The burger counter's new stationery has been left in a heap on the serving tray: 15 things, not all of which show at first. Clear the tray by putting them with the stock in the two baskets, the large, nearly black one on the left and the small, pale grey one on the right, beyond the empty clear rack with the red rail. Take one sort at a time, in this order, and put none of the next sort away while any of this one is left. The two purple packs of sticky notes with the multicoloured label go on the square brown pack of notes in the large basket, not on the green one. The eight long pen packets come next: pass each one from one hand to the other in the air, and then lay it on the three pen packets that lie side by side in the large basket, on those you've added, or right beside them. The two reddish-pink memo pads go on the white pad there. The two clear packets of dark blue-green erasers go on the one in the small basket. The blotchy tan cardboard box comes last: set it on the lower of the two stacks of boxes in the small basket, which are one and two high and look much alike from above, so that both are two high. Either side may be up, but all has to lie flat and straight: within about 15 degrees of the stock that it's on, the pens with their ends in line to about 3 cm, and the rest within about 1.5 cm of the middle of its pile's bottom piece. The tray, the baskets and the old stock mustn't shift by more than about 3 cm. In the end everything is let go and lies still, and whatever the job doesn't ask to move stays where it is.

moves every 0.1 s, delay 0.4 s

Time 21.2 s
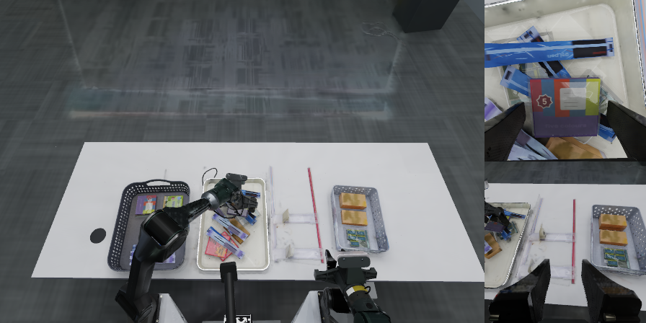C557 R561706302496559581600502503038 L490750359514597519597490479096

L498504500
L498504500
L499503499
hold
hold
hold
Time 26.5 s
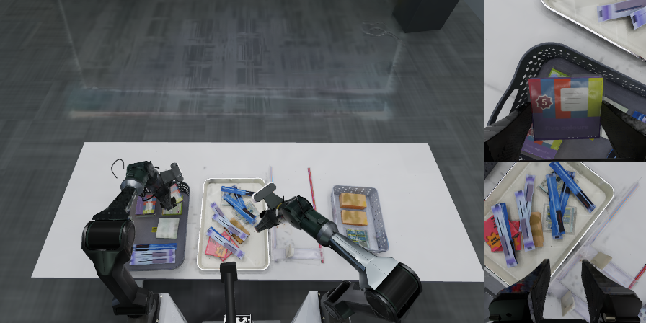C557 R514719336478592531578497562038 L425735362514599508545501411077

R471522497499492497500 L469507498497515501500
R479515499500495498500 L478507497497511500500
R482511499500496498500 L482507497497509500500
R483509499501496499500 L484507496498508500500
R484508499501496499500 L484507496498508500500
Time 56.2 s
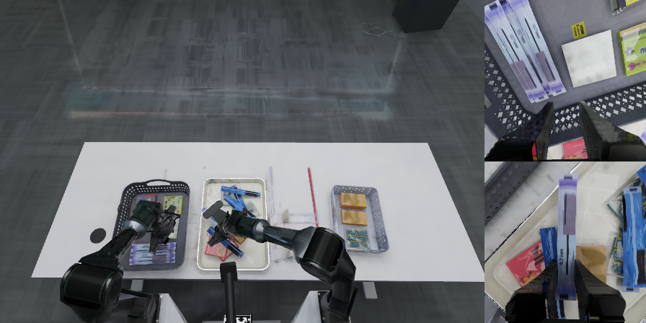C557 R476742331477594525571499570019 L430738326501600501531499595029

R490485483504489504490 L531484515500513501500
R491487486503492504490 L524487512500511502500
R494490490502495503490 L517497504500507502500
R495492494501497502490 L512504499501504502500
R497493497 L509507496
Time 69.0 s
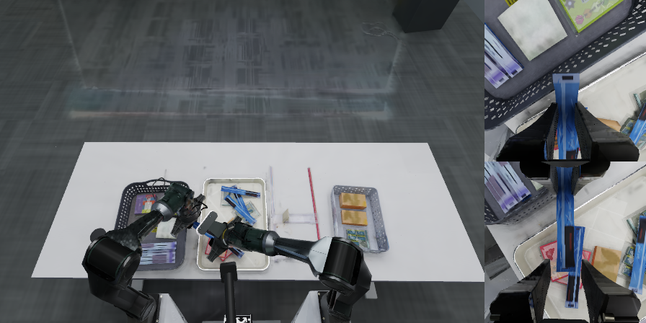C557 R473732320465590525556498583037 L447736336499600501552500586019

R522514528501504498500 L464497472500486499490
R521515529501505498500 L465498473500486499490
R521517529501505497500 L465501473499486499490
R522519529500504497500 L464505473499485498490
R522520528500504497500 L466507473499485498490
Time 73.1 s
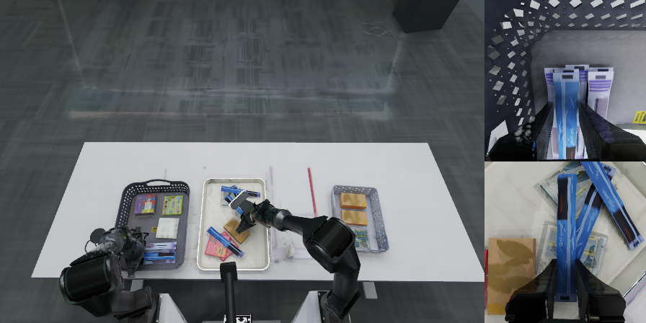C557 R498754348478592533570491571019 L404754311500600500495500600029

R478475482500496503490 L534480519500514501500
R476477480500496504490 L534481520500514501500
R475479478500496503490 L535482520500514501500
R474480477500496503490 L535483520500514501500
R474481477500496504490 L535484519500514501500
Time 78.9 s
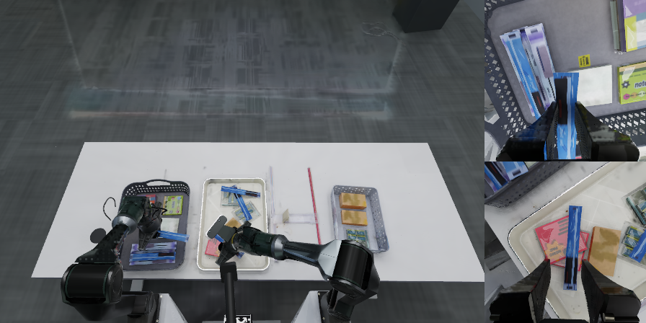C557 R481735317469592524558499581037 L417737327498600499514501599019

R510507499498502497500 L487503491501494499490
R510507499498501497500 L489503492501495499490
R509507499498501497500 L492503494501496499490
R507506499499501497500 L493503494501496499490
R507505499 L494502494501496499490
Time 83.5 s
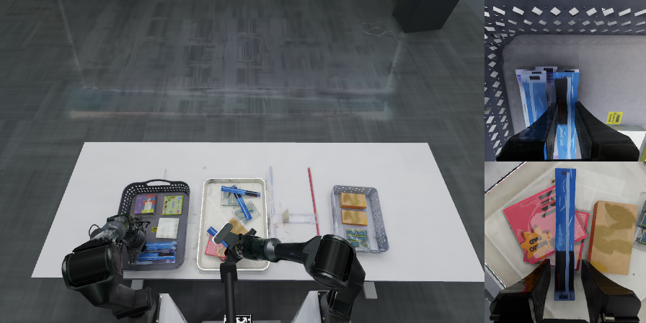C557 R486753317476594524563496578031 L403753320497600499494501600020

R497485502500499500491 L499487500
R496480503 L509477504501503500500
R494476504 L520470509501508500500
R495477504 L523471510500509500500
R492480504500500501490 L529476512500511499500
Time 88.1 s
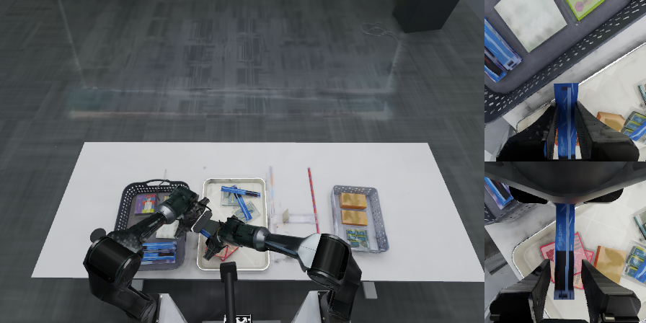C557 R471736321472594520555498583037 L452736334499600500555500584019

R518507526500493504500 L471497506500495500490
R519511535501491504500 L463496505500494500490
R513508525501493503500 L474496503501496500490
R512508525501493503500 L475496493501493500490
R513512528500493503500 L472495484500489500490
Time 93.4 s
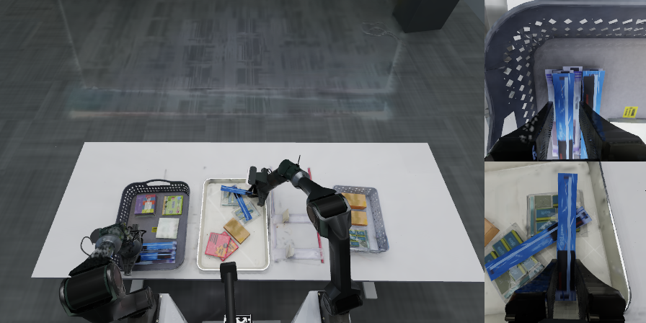C557 R501751371445584504514505599019 L403747312498600500496500600029

R479487467503502496490 L534484517501504500500
R478487466503502496490 L534483517501505500500
R478486466503502497490 L534484516500505500500
R479486466502502497490 L534485515499505501500
R479486466502502497490 L534486515499505501500
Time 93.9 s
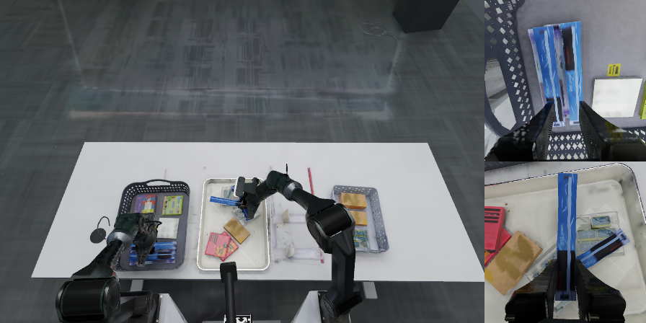C557 R492745356450586504515505599019 L417741317499600500503500600029

R478486466502502497490 L534486515500505501500
R478486466503502497490 L533486515500505501500
R478486466503502497490 L533485515500505501500
R480487468503502497490 L532486515500505501500
R482488472502501497490 L528487513500504501500
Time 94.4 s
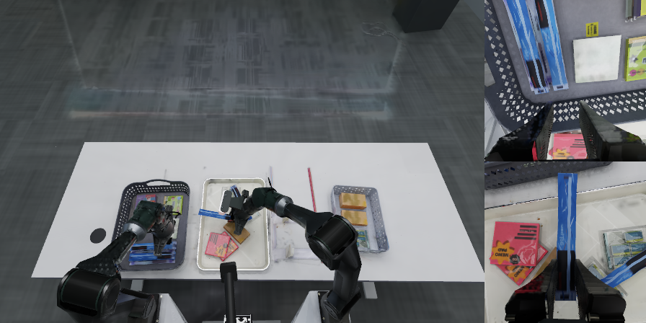C557 R482741341454589506518502598019 L432735324500600501511499599029

R486489479502501498490 L522489511500504501500
R491490489 L516498506
R494491497 L512505502
R496491501 L510509500
R497492502 L509508502
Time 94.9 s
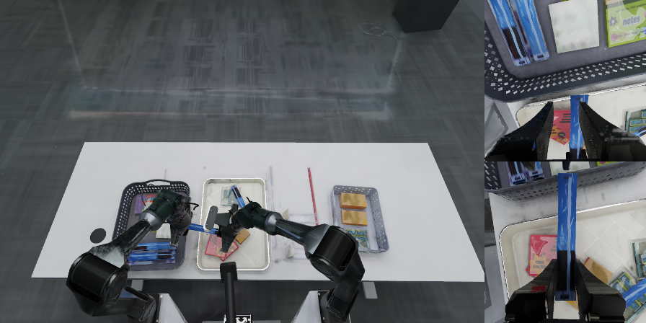C557 R474738326460591508520500598019 L446731330501600501518499598029

R497492502 L507508502
R497492501 L505508501
R497493501 L504508500
R498496501 L504507500
L504507500
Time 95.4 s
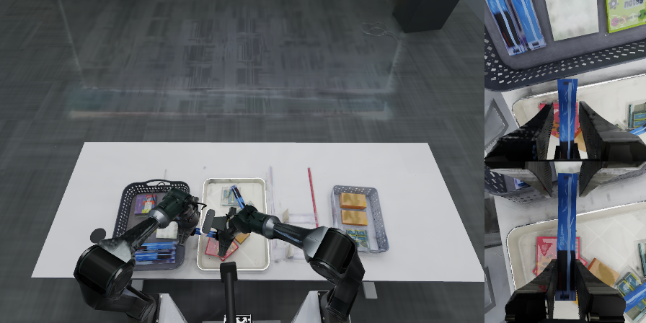C557 R473737324461591509521500598019 L451733329501600499519500598029

L502505501
L500503501
hold
hold
hold
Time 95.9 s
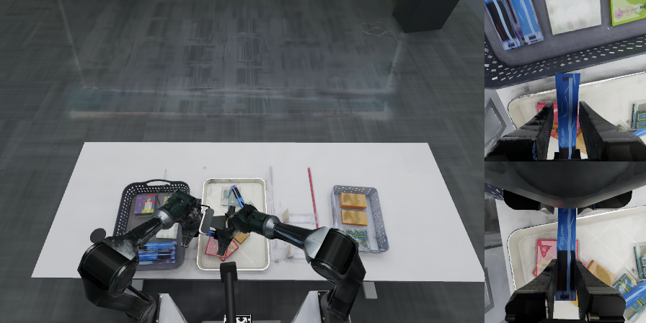C557 R472735325460591510520499598019 L453735329501600500519500598029

L499500501501500502480
L499500501501500501480
L500500501500500501490
L500500501500500500491
L500500501500500500492
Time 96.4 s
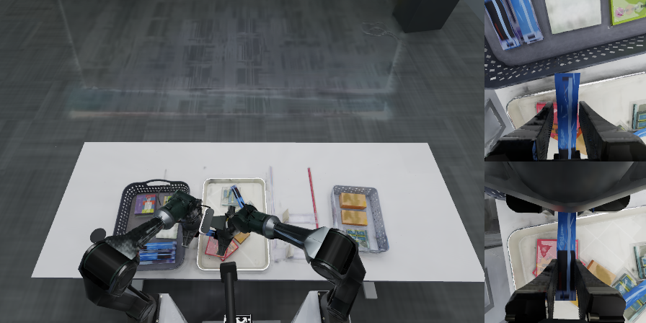C557 R472735325460591510520499598019 L453736329500600500519500598024

L500500502500500500492
R500500500500500500520
R501500500500500500520
R501500500500500500513
L500498502
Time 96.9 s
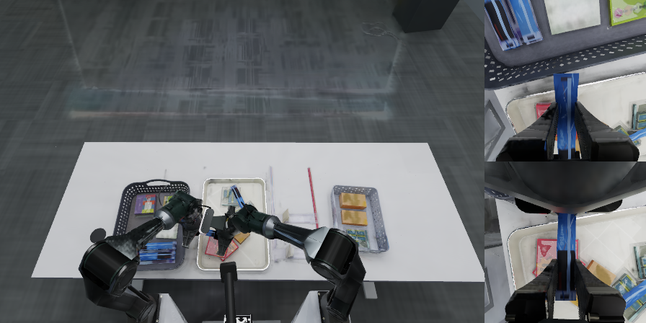C557 R472735325460591510520498598019 L453736329500600500519500598019

R503500500 L494498503
R505499500 L487498504
R519496501500503500500 L477498503501499499490
R533494502500506499500 L470499500
R530496502499506499500 L477499498
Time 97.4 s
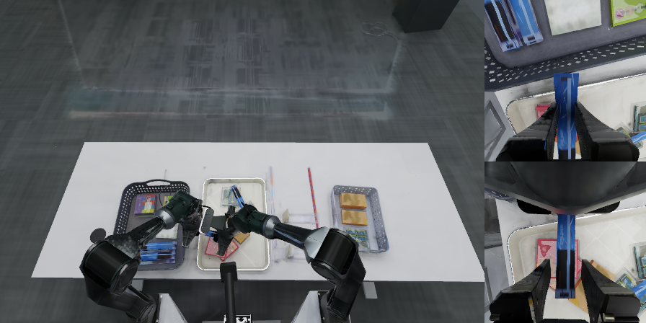C557 R472735325460591510520498598037 L453737329499600500519500598019

R522502511499511499500 L473499496500498500490
R517509518499517499500 L467499495500497500490
R513510515500515499500 L473499495
R512511519500517500500 L471499491500497499490
R513512522500518500500 L467499488500496499490
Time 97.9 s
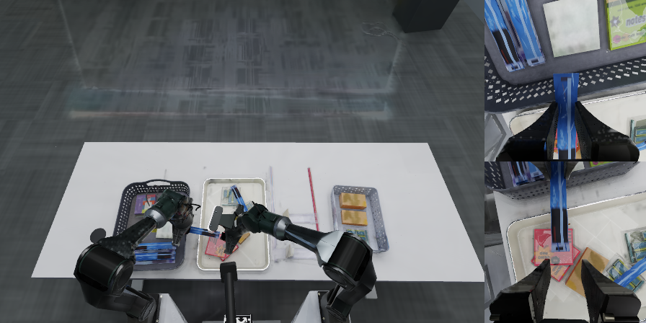C557 R479732325459591512525498597037 L444736331499600500518500598019

R511511518500515500500 L474499490500496499490
R512514519500516500500 L473499489500496499490
R513516522499519499500 L468499488501495499490
R511515518499515499500 L475500489500496499490
R512515519499517499500 L473501489500496499490
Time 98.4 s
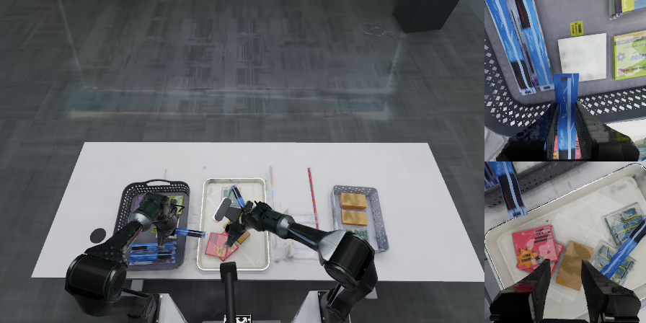C557 R484733333463590521547498588037 L431736329498600500513500599019

R512514523500518500500 L469501488500495498490
R509512518500515500500 L476501490501496498490
R510512521500516500500 L475504489501496499490
R510512524500518500500 L470507489501494499490
R508510520500515501500 L477505491500495499490
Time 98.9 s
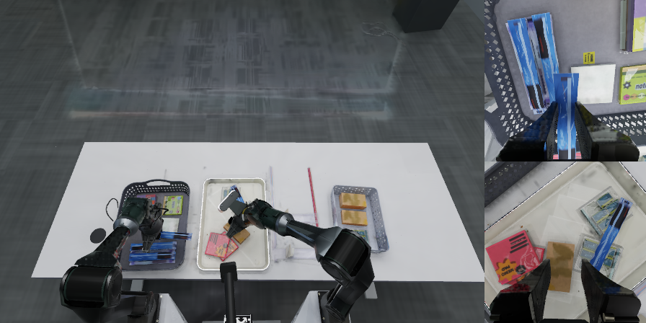C557 R488737340469591529566498576037 L419736325498600499506501600019

R510511521500517500500 L483515492500496499490
R510512522500517500500 L487524493500496498490
R509511518500515500500 L491523494500497498490
R508517512499510499500 L494520496
R506522508499506499500 L497516497500498499490
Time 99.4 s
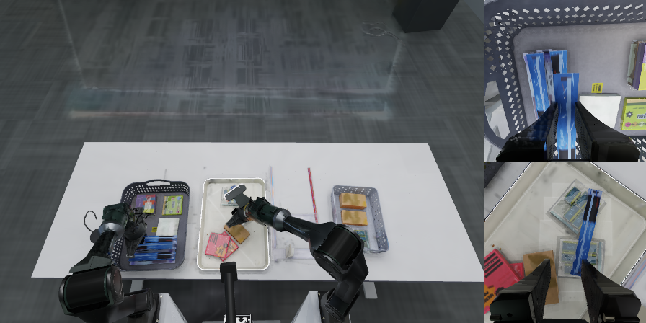C557 R493741348477591535582498558037 L407738322498600500499500600019

R504524507499504499500 L498515497
R502522506500504500500 L499513496
R503520504 L499511496
R503517502 L500508496
R503516500 L501507497
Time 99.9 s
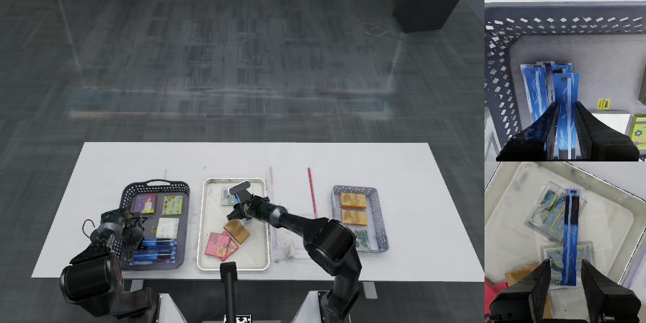C557 R495745354483591539590498544037 L403746321499600500496500600019

R503516499 L502508497
R503517498 L503508496
R504517498 L503509496
R504516498 L503507496
R504512498 L503505497
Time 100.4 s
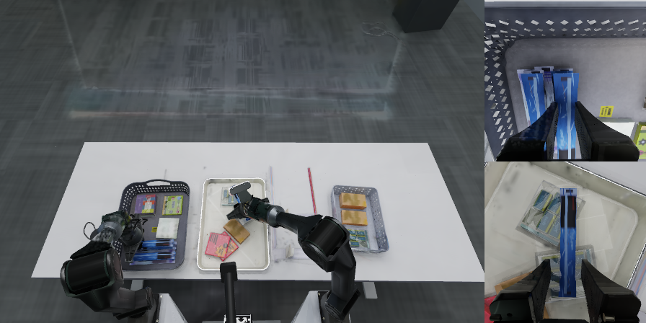C557 R495750356483590540591499541037 L402749321499600500496500600019

R504510498 L503503497
R504509498 L503503496
R504509497 L503502496
R504509497 L503502496
R503507498 L503502497
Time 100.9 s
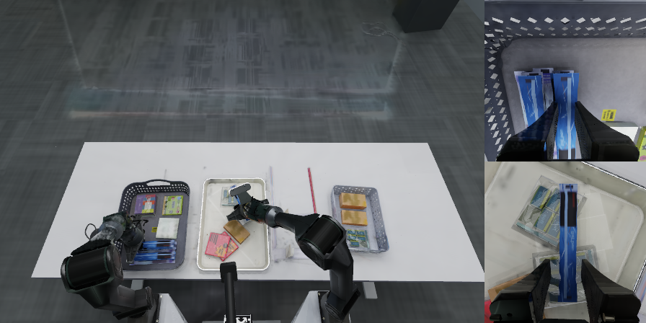C557 R495752356483590540591499541037 L402751321499600500496500600019

R502504499 L502501498
hold
hold
hold
hold
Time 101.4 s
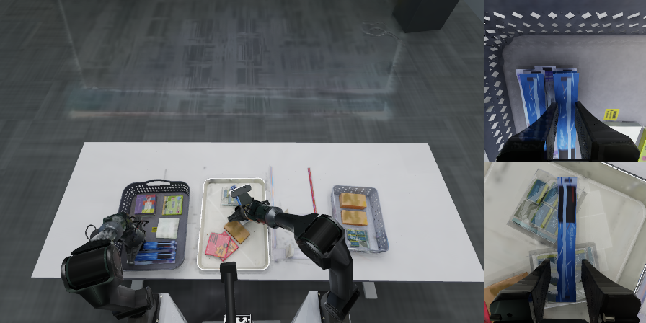C557 R496754355484591539591498541037 L403751320500600500495500600019

R500500500500501500472 L500500500500500500514
R500499500500501500472 L500500500500500500512
R500499500500500500484 L500499500500500500507
R500499500500500500491
R499490498500500500491 L499491500
R497480496500500500491 L499483500
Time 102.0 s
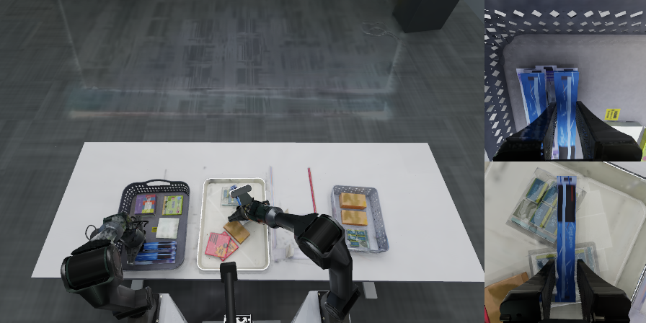C557 R496754355484591539591498541022 L403751320500600500495500600026

R491476488500496500490 L510476505501504500500
R485475483500492500490 L521472510501508500500
R481478481500490501490 L526473511501510501500
R479480478501488501490 L531477512500512501500
R478481476501488501490 L535480513500513501500
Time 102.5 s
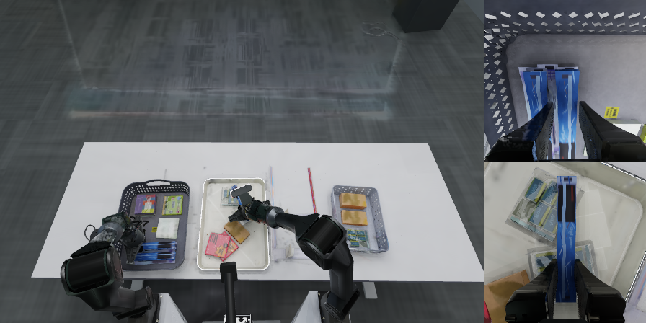C557 R497753355485591539591497541019 L403749320500600500495500600029

R477481473501487501490 L537482515501515501500
R477482471500487501490 L538482515501515501500
R477483471500486501490 L538482515501515501500
R477483471500486501490 L538483515501515501500
R477483471500486501490 L538484514500515502500
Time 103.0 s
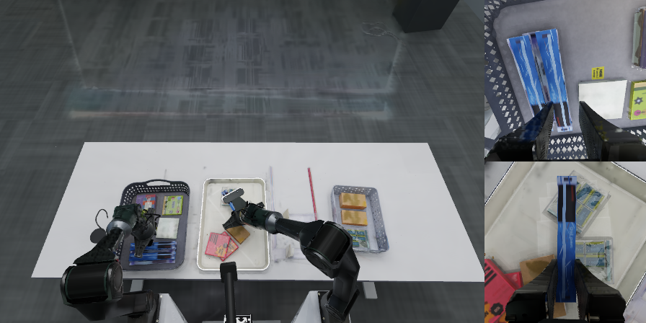C557 R490746346480591536584497554019 L415741324501600500511500599029

R476481471500487501490 L538485514500515502500
R475480471501487501490 L538485514500515502500
R475480471501486502490 L538485514500515502500
R476481472500487502490 L536485513500515502500
R479482475500488502490 L532487512500513502500
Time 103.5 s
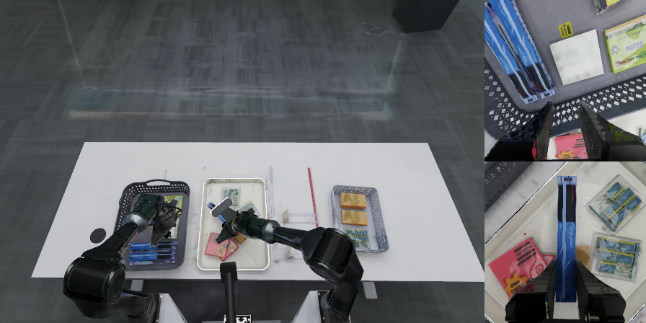C557 R481742335473591531572497569019 L432735330501600501533498595029

R482484479500491502490 L525489509500511501500
R488487487500494502490 L517498503500507501500
R493490494500497502490 L511505498500504502500
R496491497 L509509497
R496491498 L507509497
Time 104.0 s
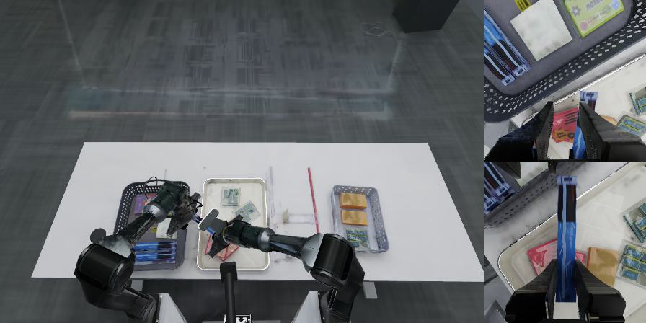C557 R473738324468591526559497581019 L448731335501600501551498586029

R496491499 L505508498
R496491499 L504507498
R497492499 L504507498
R498495499 L504508498
R499498499 L504507499
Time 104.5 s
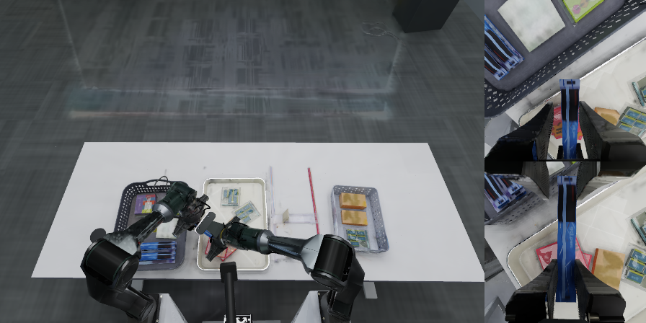C557 R471737322467591525556497583019 L452733334501600500555500584029

L502505500
L501502500
hold
hold
hold
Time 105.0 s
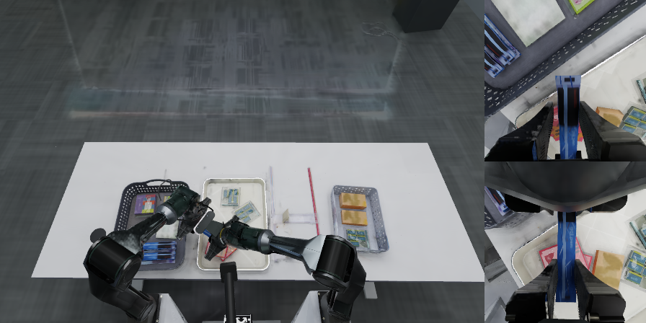C557 R471735322466591525555498583019 L454736333500600500555500584029

hold
hold
hold
hold
hold
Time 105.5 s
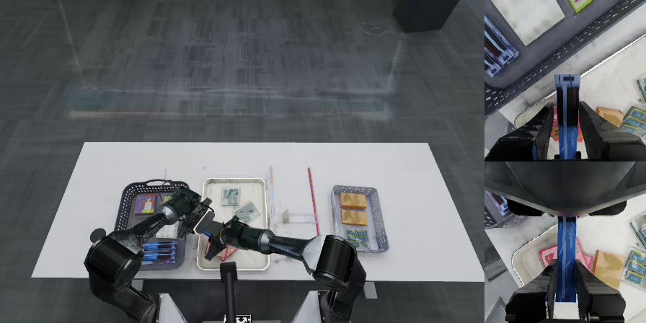C557 R470735322466591525555498583019 L454736333500600500555500584029

L500500501500499499480
L500500501500499499480
L500500501500500500490
L500500501500500500492
L500500501500500500492
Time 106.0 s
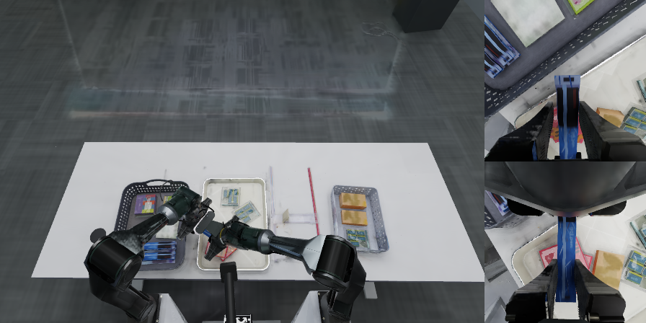C557 R470735322466591525555498583019 L454736333499600501555500584024

L500500501500500500492
R500500500500501500520
R500500500500501500520
R500500500500500500513
hold
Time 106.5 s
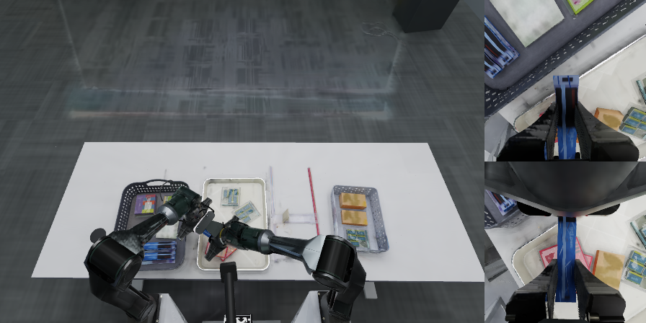C557 R470735322466591525555498583019 L454736333499600501555500584019

R512496494 L497498503
R524491489500501499500 L493498505
R533493491 L480499508500498499490
R536498495499502498500 L467499510500496499490
R533501499499502498500 L463499509500495499490
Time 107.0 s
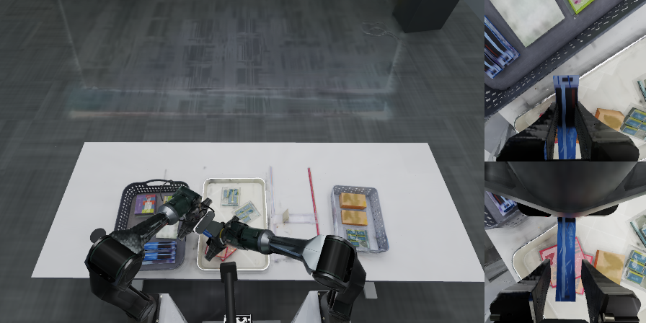C557 R471735321465591525556499583037 L454736333499600500555500584019

R534503502499503498500 L464499496500492499490
R534504504499503498500 L465498485501488499490
R535505505499503498500 L465498478501486499490
R535505506499503498500 L465498476501485499490
R535505506499503499500 L465498476501485498490
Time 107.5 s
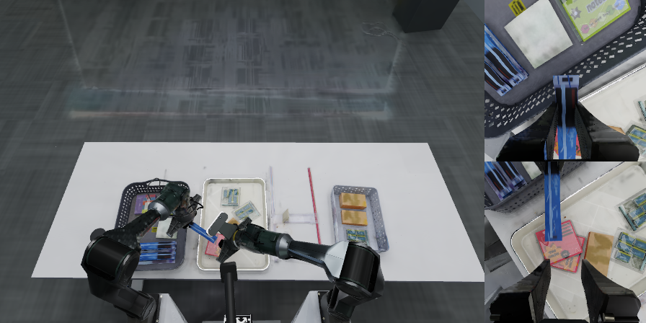C557 R482730319466590526557498582037 L444737336499600499551501586019

R534505506499503499500 L465499477501485498490
R534505506499503499500 L465499477501485499490
R534504506499503499500 L465499476500485499490
R534504506499503498500 L466499475500485499490
R535505506499503498500 L466503475501485499490
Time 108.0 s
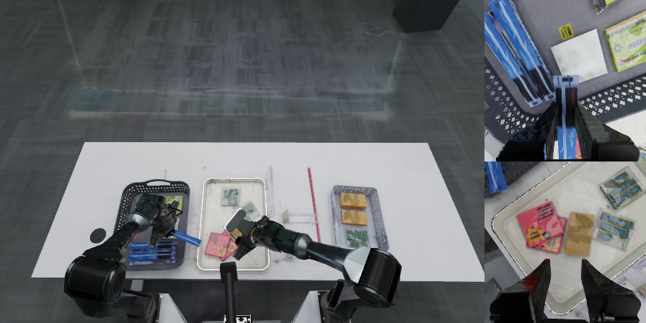C557 R496730321468591526561498579037 L428736328499600499534501594019

R536506505499503498500 L466506476501485499490
R536506504498503498500 L467508478501486499490
R535506503498503498500 L474519483501488499490
R534506503498503498500 L482527488502490499490
R530506502498502498500 L488530492502492499490
